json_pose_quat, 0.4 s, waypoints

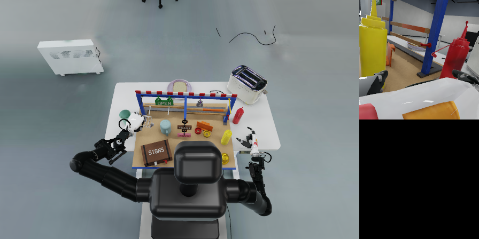R 440 -378 102, 69 73 4, 71 -68 18, 95, tips -47 91 189, -47 207 191, -51 123 149, -71 125 142, -93 128 136. L 438 283 177, 20 -36 -91, 95 -17 27, 1, tips -1 145 167, 6 173 180, 17 140 131, 32 150 122, 53 158 115. Camera -172 33 1299, 51 1 -86, 3 -100 0
{"right": {"position": [0.440, -0.378, 0.102], "rotation": [0.223, -0.608, -0.332, -0.686], "gripper": 0.095, "thumb": [-0.047, 0.091, 0.189], "index": [-0.047, 0.207, 0.191], "middle": [-0.051, 0.123, 0.149], "ring": [-0.071, 0.125, 0.142], "little": [-0.093, 0.128, 0.136]}, "left": {"position": [0.438, 0.283, 0.177], "rotation": [0.208, 0.763, 0.611, -0.036], "gripper": 0.001, "thumb": [-0.001, 0.145, 0.167], "index": [0.006, 0.173, 0.180], "middle": [0.017, 0.140, 0.131], "ring": [0.032, 0.150, 0.122], "little": [0.053, 0.158, 0.115]}}

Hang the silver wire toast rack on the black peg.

{"left": {"position": [0.431, 0.272, 0.302], "rotation": [0.286, 0.699, 0.654, 0.050], "gripper": 0.000}}
